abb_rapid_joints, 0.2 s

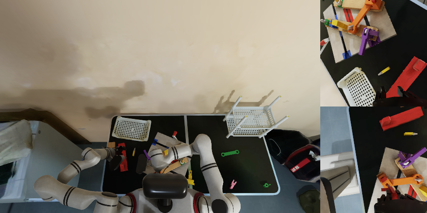R joints 100 102 -132 -92 -92 -94 -156, 192 30 196, 1 -1 -100, 99 -12 1, 16. L joints -17 -48 123 111 95 46 -79, 322 268 151, 32 -30 -90, -64 63 -44, 33. Camera -12 21 1329, 50 0 -87, 0 -100 0
T_ROB_R: MoveAbsJ [100.1,101.5,-131.8,-91.5,-91.9,-93.8,-156.0], vmax, fine, tool0;
T_ROB_R: g_MoveTo 15.6;
T_ROB_L: MoveAbsJ [-17.0,-47.9,122.9,111.2,94.9,45.5,-79.2], vmax, fine, tool0;
T_ROB_L: g_MoveTo 33.5;

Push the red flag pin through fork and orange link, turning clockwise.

T_ROB_R: MoveAbsJ [98.5,102.3,-132.0,-92.2,-93.6,-93.4,-156.1], vmax, fine, tool0;
T_ROB_R: g_MoveTo 0.0;
T_ROB_L: g_MoveTo 33.9;
